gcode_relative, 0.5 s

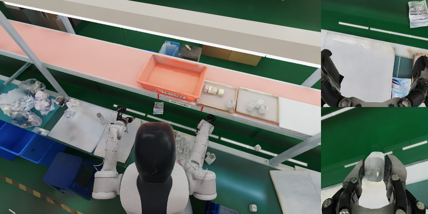R 492 -418 80, 36 -28 -89, -61 -79 1, 33. L 557 249 215, 80 -12 -58, -14 -99 1, 120. Camera -136 -43 1412, 54 1 -84, 0 -100 -2

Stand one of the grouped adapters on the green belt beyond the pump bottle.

T1 G91 G1 X4.6 Y-69.9 Z-1.5 A0.2 B0.0 C4.3 S0.0
